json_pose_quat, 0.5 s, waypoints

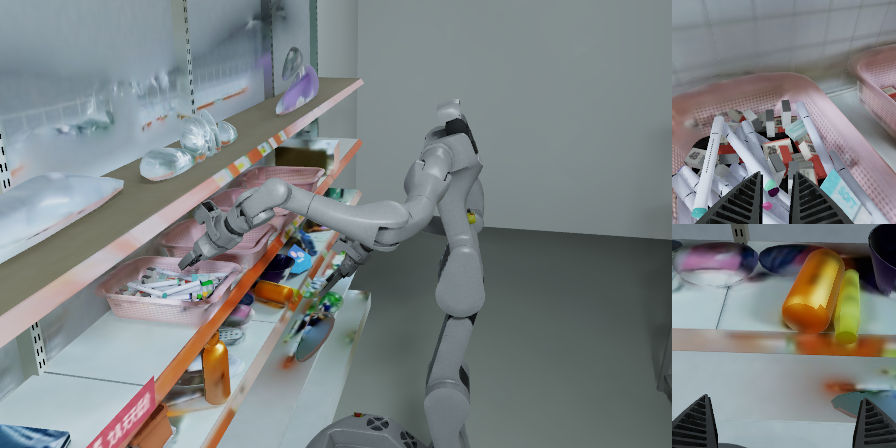R 284 -226 -230, 65 0 -76, 0 -100 0, 119. L 524 440 138, 71 -30 -64, -39 -92 0, 24. Base. Camera -173 1832 803, 19 -92 -34, -98 -20 0
{"right": {"position": [0.284, -0.226, -0.230], "rotation": [0.001, -0.938, -0.001, -0.346], "gripper": 0.119}, "left": {"position": [0.524, 0.440, 0.138], "rotation": [0.083, 0.887, -0.179, 0.418], "gripper": 0.024}, "base": [0.000, 0.000, 0.000]}

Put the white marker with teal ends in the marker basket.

{"right": {"position": [0.284, -0.227, -0.230], "rotation": [0.002, -0.938, 0.000, -0.345]}, "left": {"position": [0.559, 0.502, 0.136], "rotation": [0.067, 0.896, -0.152, 0.412], "gripper": 0.025}}
